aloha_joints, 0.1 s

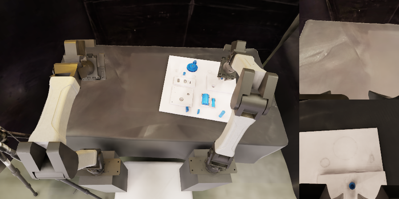R joints -15 112 82 -30 1 1, 427 -369 46, 48 -14 -87, -28 -96 1, 27. L joints -1 73 72 -43 -1 -1, 333 248 212, 72 0 -69, 0 -100 0, 73. Camera -145 14 821, 51 0 -86, -1 -100 -1
[-0.011, 1.271, 1.258, -0.751, -0.012, -0.010, 0.99, -0.267, 1.953, 1.431, -0.528, 0.012, 0.012, 0.36]

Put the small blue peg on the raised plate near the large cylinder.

[-0.011, 1.271, 1.258, -0.751, -0.012, -0.010, 0.99, -0.268, 1.931, 1.421, -0.475, 0.006, 0.006, 0.38]
